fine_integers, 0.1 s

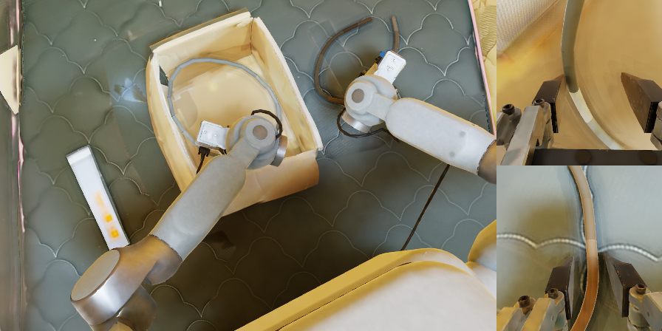R 399 -432 19, 24 -42 -88, -87 -50 0, 30. L 415 -33 43, 24 11 -96, 74 -66 11, 48. Camera 145 43 1332, 16 -8 -98, -45 -89 0
39871,-43173,1864,24458,-14113,6310,2983,41546,-3316,4300,-28350,-12856,-4195,4829

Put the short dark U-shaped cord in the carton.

39957,-43404,1164,24469,-14103,6301,0,41158,-3289,4274,-28342,-12845,-4045,8412
